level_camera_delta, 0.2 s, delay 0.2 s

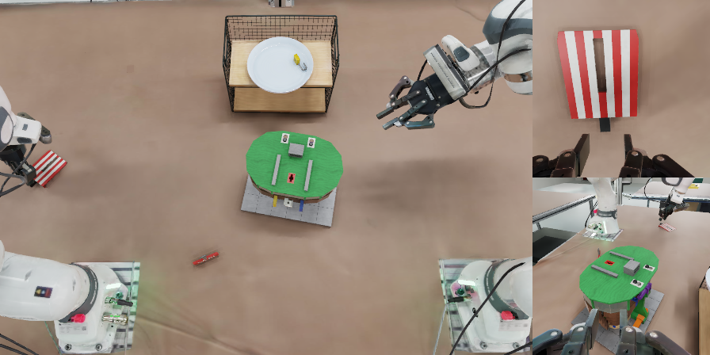R 254 785 408, -82 50 -28, -33 -1 94, 23. L -734 1010 352, -21 92 -32, 81 -2 -58, 35. Camera 1065, -3 95 32, 100 3 0

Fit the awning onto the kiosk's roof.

R500500500500500500501 L492532497501499499499
